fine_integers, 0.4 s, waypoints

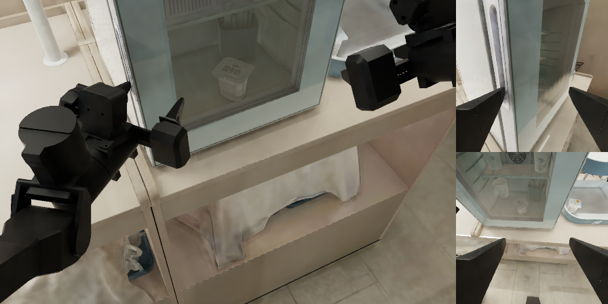R 338 -310 285, 77 6 -64, 8 -100 1, 86. L 479 -44 211, 65 -76 -2, -76 -65 2, 86. Camera 41 38 615, 57 -27 -77, -42 -91 0
33766,-30956,28531,-28178,-1188,-13227,8600,47940,-4411,21145,17380,-7720,16778,8600

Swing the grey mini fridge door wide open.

33394,-30386,28927,-27973,-1467,-13454,8600,47761,-5120,21152,17382,-7679,16845,8600
